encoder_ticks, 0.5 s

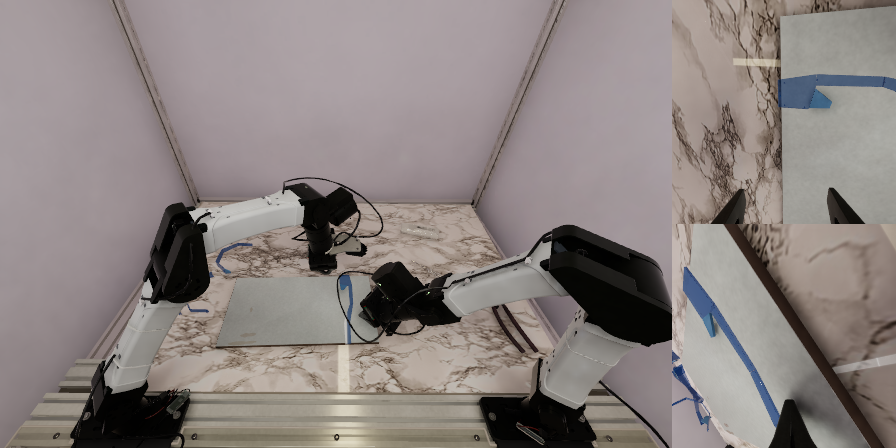R joints 56 99 42 5 0 96, 224 -72 22, 36 52 -78, -52 -58 -63, 0. L joints -51 131 121 -67 -6 38, 329 26 101, 23 -11 -97, -97 -5 -23, 55. Camera -160 7 647, 77 -1 -64, 0 -100 2
2691,3175,2531,2109,2050,3143,0,1463,3543,3427,1284,1980,2481,55

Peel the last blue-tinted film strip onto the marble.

2689,3194,2523,2071,2050,3145,0,1436,3622,3475,1325,2027,2536,55
